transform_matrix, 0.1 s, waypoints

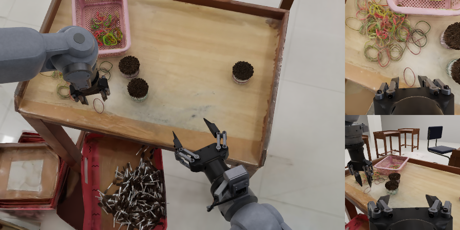R 450 114 319, 49 79 -36, 85 -53 -1, 80. L 408 382 217, 7 7 -100, 74 -68 0, 43. Camera 144 -44 1193, 33 22 -92, 56 -83 0
right matrix: 0.195 0.848 0.492 0.450 0.302 -0.530 0.793 0.114 0.933 -0.005 -0.359 0.319; gripper: 0.080
left matrix: 0.673 0.736 0.066 0.408 0.733 -0.677 0.074 0.382 0.099 -0.002 -0.995 0.217; gripper: 0.043

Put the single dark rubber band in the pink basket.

right matrix: 0.199 0.850 0.487 0.456 0.312 -0.527 0.791 0.108 0.929 -0.005 -0.370 0.319
left matrix: 0.670 0.740 0.067 0.405 0.736 -0.673 0.074 0.379 0.099 0.000 -0.995 0.214; gripper: 0.042
